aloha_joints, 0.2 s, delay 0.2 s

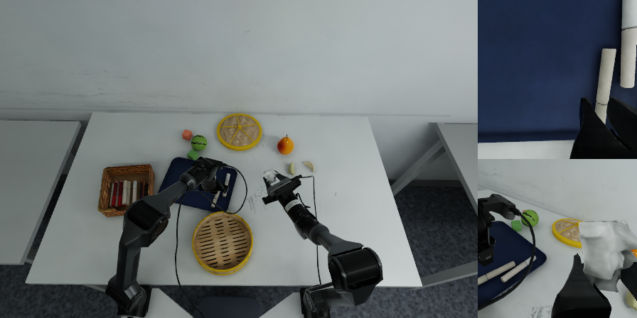R joints 14 87 -28 -16 -43 0, 376 -156 182, 87 43 -23, 47 -87 15, 43. L joints -32 121 -94 3 59 -19, 384 68 56, 12 -2 -99, -26 -97 -1, 23. Camera -103 -31 1045, 54 -1 -84, 1 -100 2
[-0.555, 2.117, -1.634, 0.060, 1.036, -0.329, 0.24, 0.243, 1.520, -0.494, -0.273, -0.749, 0.007, 0.43]

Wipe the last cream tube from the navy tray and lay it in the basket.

[-0.578, 2.149, -1.645, 0.058, 1.002, -0.347, 0.23, 0.243, 1.520, -0.494, -0.273, -0.749, 0.007, 0.38]
